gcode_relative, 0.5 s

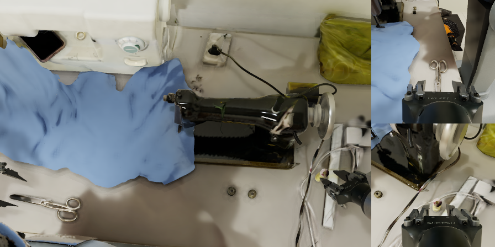R 328 -490 65, 46 30 -84, 54 -84 -1, 36. L 216 231 86, -10 -70 -71, -99 14 0, 59. Camera 45 -173 1190, 32 3 -95, 9 -100 0

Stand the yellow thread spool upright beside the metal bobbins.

T1 G91 G1 X9.6 Y6.8 Z-17.1 A-0.3 B-0.1 C-0.3 S7.2
T2 G91 G1 X0.0 Y0.0 Z0.0 A0.0 B0.0 C0.0 S60.1
